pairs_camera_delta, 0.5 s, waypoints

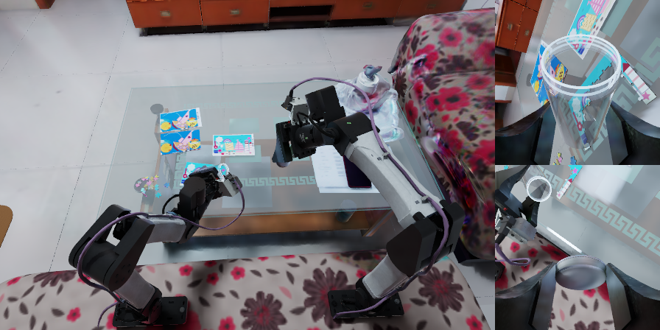R 98 -28 793, -58 8 81, 78 -24 58, 53. L -127 30 940, 30 -59 75, 46 78 43, 51. Camera 879, -1 -56 -83

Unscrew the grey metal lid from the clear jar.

R: position x=-41 y=-1 z=+50 rotation rx=-7.5 ry=+2.4 rz=-6.0 grip=-11 | L: position x=+120 y=-47 z=-11 rotation rx=+17.9 ry=+20.3 rz=-2.7 grip=-11
